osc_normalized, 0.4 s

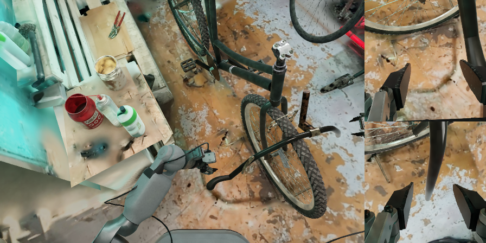R 504 -605 44, 20 22 -96, 97 8 22, 50. L 388 -61 -94, 13 -53 -84, -98 -22 -1, 57. Camera 147 -9 997, 38 8 -92, 3 -100 -8

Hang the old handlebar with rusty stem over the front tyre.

[0.000, 0.006, 0.002, 0.000, 0.000, 0.000, 0.00, 0.000, 0.000, 0.000, 0.000, 0.000, 0.000, -0.15]
